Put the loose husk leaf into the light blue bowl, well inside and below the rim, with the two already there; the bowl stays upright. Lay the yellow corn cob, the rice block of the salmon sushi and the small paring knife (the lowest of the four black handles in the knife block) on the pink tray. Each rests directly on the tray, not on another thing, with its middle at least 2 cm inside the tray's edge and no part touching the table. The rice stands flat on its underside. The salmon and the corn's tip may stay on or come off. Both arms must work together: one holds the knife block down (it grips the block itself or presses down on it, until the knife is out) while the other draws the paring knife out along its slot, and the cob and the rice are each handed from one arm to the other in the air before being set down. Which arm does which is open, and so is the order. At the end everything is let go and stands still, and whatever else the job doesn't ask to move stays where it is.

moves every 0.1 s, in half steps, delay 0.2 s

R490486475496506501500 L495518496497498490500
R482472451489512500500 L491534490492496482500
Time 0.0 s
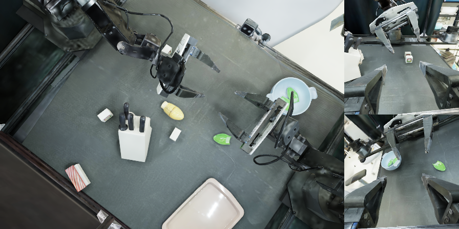C581 R525644293588534467453546424062 L534647282421507561560489579061

R474458431484518498500 L488544485489496477500
R470442417481520495500 L486540486489496477500
R470438417481522495500 L483536488491494478500
R481448440485514495500 L487518495494496487500
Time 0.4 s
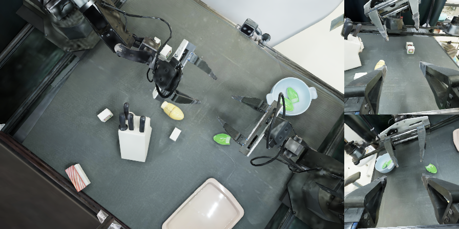C581 R522642285585534459447541425062 L533655280422522558557486581061

R481446442485514495500 L491518497495498485500
R477442434482516496500 L491522497493498483500
R471436421480520497500 L489526494490496480500
R478446439484516496500 L491514497494498487500
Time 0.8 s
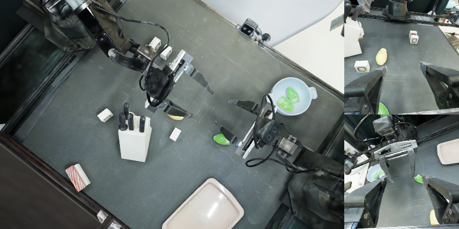C581 R518636274580530448440534428062 L533662278425536555553483583061

R472446441486516497500 L493508502495498485500
R466442436485518499500 L496508505493500483500
R456434427482520498500 L498508506492500480500
R467444445486514497500 L495498507496500488500
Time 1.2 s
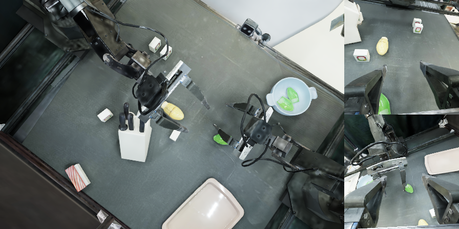C581 R513631265575527439433529431062 L533667278430549552549481585061

R465442449485514499500 L498490510493500489500
R458436445483516500500 L503486514492502487500
R451428435481520500500 L508486520490502481500
R461440450485516499500 L507484522494504487500
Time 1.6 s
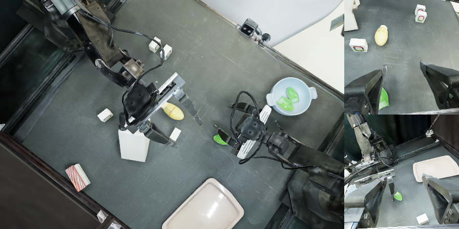C581 R509627257570525433428524435062 L534670277435558549546480586061

R458440451485516499500 L510478520493504489500
R453436447485516501500 L511474517491502488500
R444430437483520500500 L515470518488502485500
R456440452485516499500 L509472516493500491500
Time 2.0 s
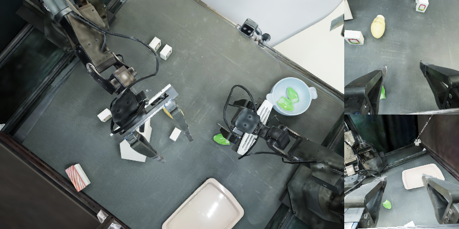C581 R501620248562522424421518441062 L538670279444570544544480588061

R454442458487516502500 L504474506490500492500
R445440457488518504500 L504476495486498491500
R434432448487520506500 L504476489486494486500
R448440462489514502500 L502476494492496493500
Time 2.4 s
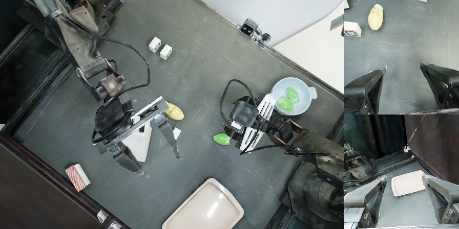C581 R495616241555520419416513446062 L540670278450578538540482590061

R445442463489514507500 L502478490492494493495
R440442461488516510500 L500478481490492492495
R427438454487520512500 L499478474487490489500
R444444467489514507500 L495478483493492495500
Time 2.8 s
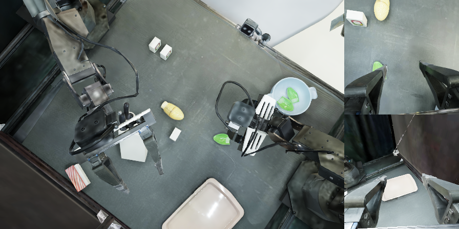C581 R485611234545521413411504454062 L542670274457586527534488593057

R441460470495512513500 L495480473491488495500
R432470469496516522500 L495482460486484491500
R445472476496512518500 L492482469489486494500
R467472486495506507500 L490480488498494499500
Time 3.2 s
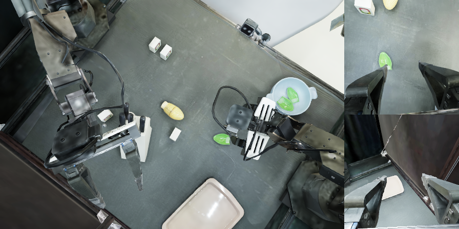C581 R475609229536525410408495461062 L544670268462591517526493596057

R488472493495502502500 L489482500
R491470495494502500500 L486480503
R491470495494502498500 L488480504
R493472495494502498500 L488480504502500505500
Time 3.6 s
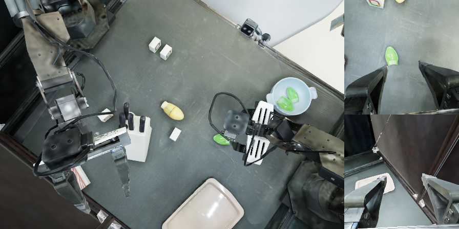C581 R473609228534526410408492463062 L544670266463592515524493597057

R493472495494502498500 L488480504502500505500
R493472495494502498500 L487480506502500505500
R493472495494502498500 L488482504502500505500
R493472495494502498500 L487482506502500507500
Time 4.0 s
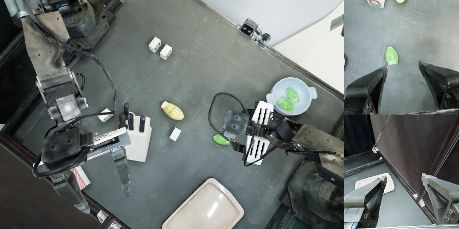C581 R473609228534527410407492463062 L544670266463592515524493597057

R493472495492500497500 L488482504502500505500
R493474495492500497500 L489482507502502505500
R493472495494502498500 L491482507502502505500
R491476497 L490482505
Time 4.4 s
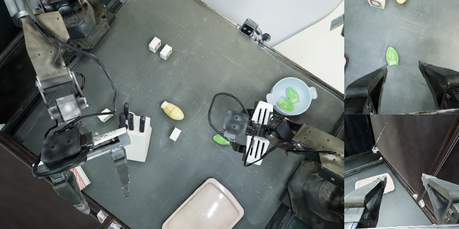C581 R474608228534526410408493463062 L543670266463592515524494597057

R491476497 L490482505502502505500
R493474495494502498500 L490482505
R493474495494500498500 L489482507502500505500
R493474495494500498500 L489482507502500505500
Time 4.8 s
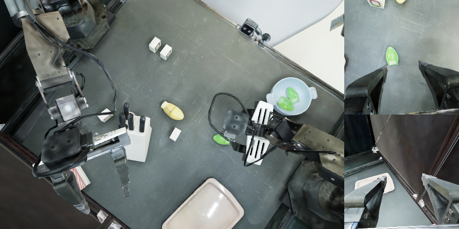C581 R473609228534526410407492463062 L543670266463592515524494597057

R493474495494500498500 L490482505
R493474495494502498500 L489482507502502505500
R493474495494502498500 L489482507502502505500
R493474495494502498500 L489482507502500505500
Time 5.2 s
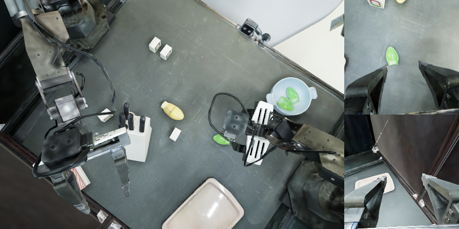C581 R473609228534527410408492463062 L543670266463592515524494597057

R493474495494502498500 L489482507502500505500
R493474495494502498500 L489482507502502505500
R493474495494502498500 L489482507502502505500
R493474495494502498500 L489482507502500505500
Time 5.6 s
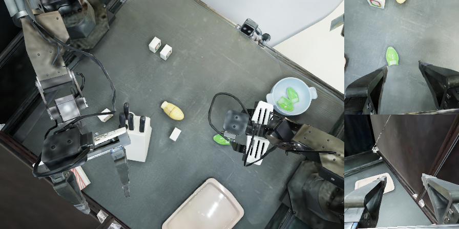C581 R473609228534527410408492463062 L543670266463592515524494597057

R493474495494502498500 L489482507502500505500
R493474495494502498500 L489482507502502505500
R471494498502506505500 L488478498501498504500
R448516502510510512500 L487476489497492501500
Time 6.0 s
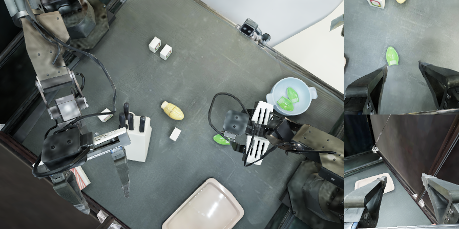C581 R473609228534527410407492463062 L543670266463592515524494597057

R435524502514512514500 L486472484497490501500
R425526507514512514500 L483478483496488501500
R422524510512510513500 L483486483495488502500
R422520510510508512500 L483490483495490502500
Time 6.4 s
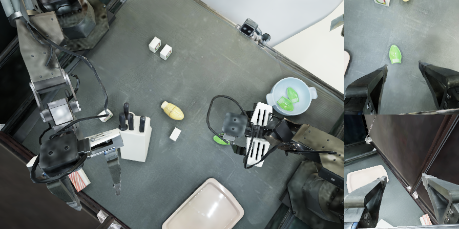C581 R465615228527538411407486466062 L543669263465593510519496598057

R424522511512508509500 L484502490497494501500
R425528513512506509500 L484512498
R427526514512504507500 L484514503
R429530513513502505500 L489508502
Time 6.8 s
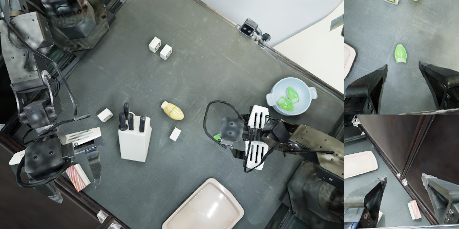C581 R452624231521549415408480466062 L542671261465593507515499599057

R428534512514502503500 L492500497
R432534512514502503500 L494498498
R434540512515500501495 L497498497
R436548511513498498495 L496496499
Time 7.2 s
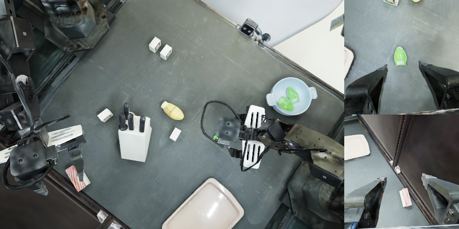C581 R442630233520557420409479463062 L541672262465593507514498599057

R436556511514498497500 L496496499
R440560512515498493500 L496494499
R447564513513496492500 L496494499
R451566512512496490500 L496494499
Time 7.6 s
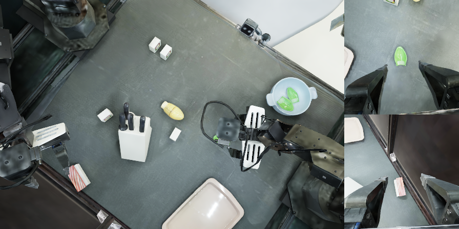C581 R433640235523564426411482457058 L541672261465593507514498599057

R466542507507498492500 L496494499
R471546511506498489500 L496494499
R473556516505492487500 L496494499
R470568519506492483500 L496494501
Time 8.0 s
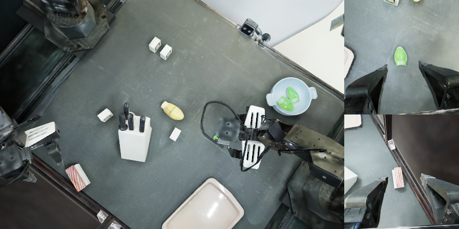C581 R427651238530567432413488451058 L541672261465593507515499599057

R473546511505498485500 L496496499
R480540510501500485500 L497496501
R486540510498498487500 L497496501
R484540509498498487500 L497496501
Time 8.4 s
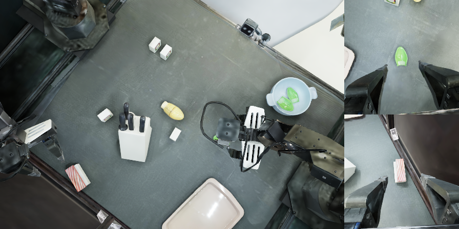C581 R423660240536566434415495448058 L541672261465593506514499599057

R483532507498500489500 L497496501
R488518504497502490500 L497496503
R494514500498502495500 L497494503
R495514496 L497496501
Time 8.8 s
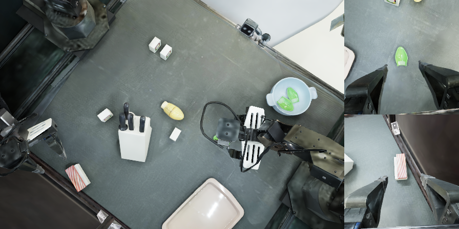C581 R421666241541563434416499446058 L541672261464593506514499599057

R497514497 L497496501
R497514497 L497496501
R499514497 L497494503
R499514497 L497496501
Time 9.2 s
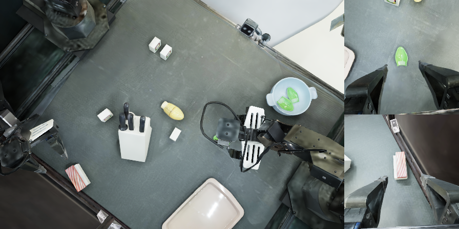C581 R421670240541563434415500447058 L541672261464593506514499599057

R501510498 L497496501
L497498501
L497496501
L497496501
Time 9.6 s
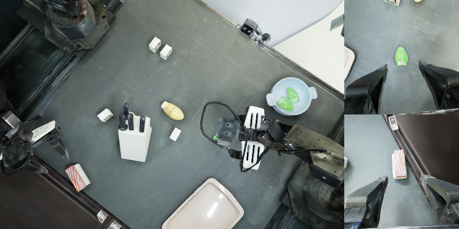C581 R421672240541563434415500447058 L541672261465593506514499599057

L497496501
L497496503
L497496503
L497496501
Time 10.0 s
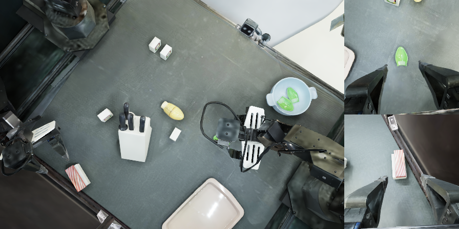C581 R421672240541563434415500447058 L541672261464593506514499599057

L497496501
L497496501
L497496501
hold
L497498501
L497498501
hold
L499496502
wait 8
R511520500500496500495 L493522502
R522542499499492497495 L489544502
R525558494501492496500 L487560502500498500500
R525558490503496497500 L493562495
R519548490 L496552492
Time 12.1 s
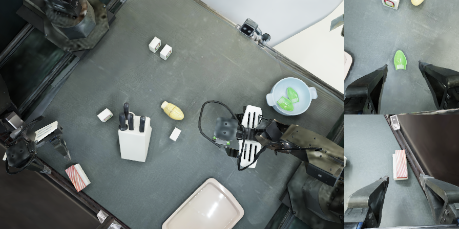C581 R423676239543561434417499444054 L538676262462592508514497599057

R513538488 L501542492
R508530484 L503538492
R506524483 L503534492
R504518484 L503528492
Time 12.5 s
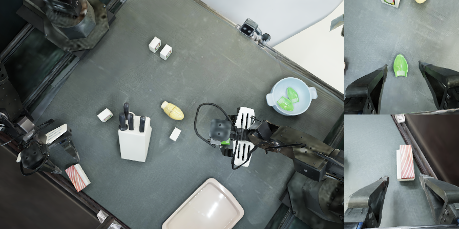C581 R426683238544562435417501444054 L537682263462592508513497599057

R505516487 L505528493
R505518487 L507530492
R507520488 L505530491
R505518487 L505528491
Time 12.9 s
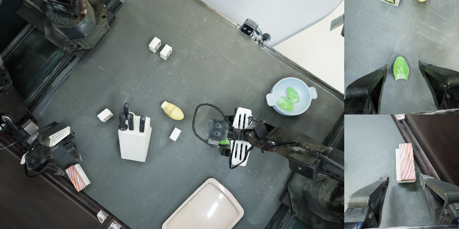C581 R427686237544562435417501444054 L536684263462592508513497599057

R502512490 L507524492
R503506491 L507518492
R501504492 L510516491
R503504492 L510514491
